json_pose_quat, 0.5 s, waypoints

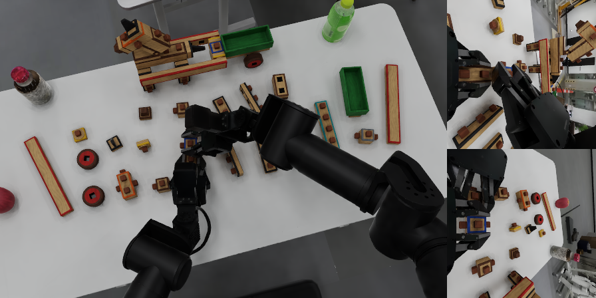R 546 56 70, 17 70 -70, 97 -23 0, 32. L 513 60 31, 84 -20 -51, -24 -97 0, 31. Camera 239 46 1045, 27 -7 -96, -25 -97 0
{"right": {"position": [0.546, 0.056, 0.070], "rotation": [0.240, -0.723, -0.571, -0.306], "gripper": 0.032}, "left": {"position": [0.513, 0.060, 0.031], "rotation": [0.057, 0.862, -0.105, 0.492], "gripper": 0.031}}

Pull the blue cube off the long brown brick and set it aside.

{"right": {"position": [0.544, 0.051, 0.074], "rotation": [0.245, -0.713, -0.578, -0.312], "gripper": 0.000}, "left": {"position": [0.506, 0.061, 0.020], "rotation": [0.052, 0.881, -0.109, 0.458], "gripper": 0.000}}
